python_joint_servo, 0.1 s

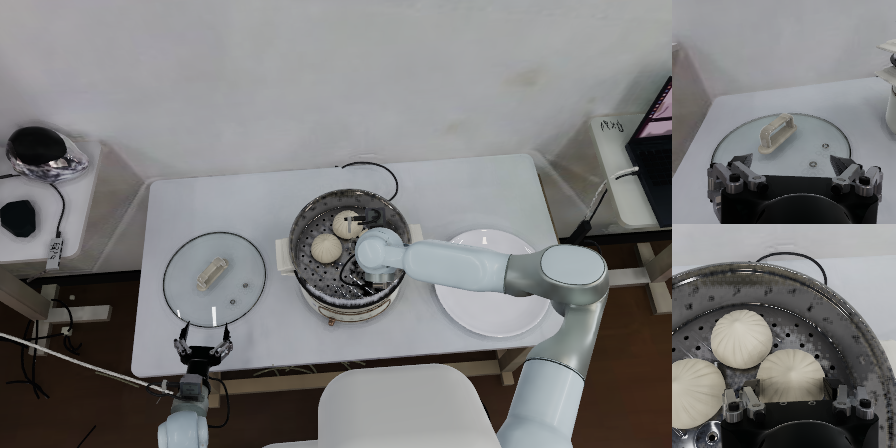R joints 25 59 -77 94 140 -8 64, 588 -93 175, 50 -4 -86, -6 -100 0, 68. L joints 94 -78 -46 -112 -6 13 14, 433 328 113, 92 -4 -40, -9 -99 -12, 90. Camera 0 18 1390, 47 -2 -88, -8 -100 -2
right.servo_j([0.439, 1.036, -1.340, 1.641, 2.443, -0.134, 1.112])
right.gripper.move(0.068)
left.servo_j([1.649, -1.357, -0.800, -1.950, -0.107, 0.220, 0.249])
left.gripper.move(0.090)

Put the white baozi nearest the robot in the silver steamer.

right.servo_j([0.408, 1.037, -1.324, 1.632, 2.418, -0.137, 1.111])
right.gripper.move(0.057)
